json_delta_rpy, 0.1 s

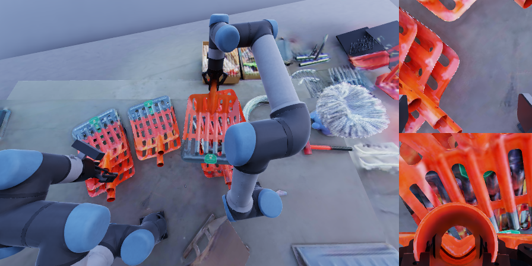R 626 -227 278, -43 12 -90, -34 -94 4, 26. L 328 330 347, 2 0 -100, -68 -73 -2, 85. Camera 209 -26 897, 29 -8 -95, -27 -96 0

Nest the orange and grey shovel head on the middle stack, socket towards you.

{"right": {"position": {"x": -1.2, "y": 4.0, "z": 0.5}, "rotation": {"roll": 0.1, "pitch": 0.1, "yaw": -1.5}, "grip": 0.00}, "left": {"position": {"x": 0.2, "y": 1.3, "z": 0.9}}}
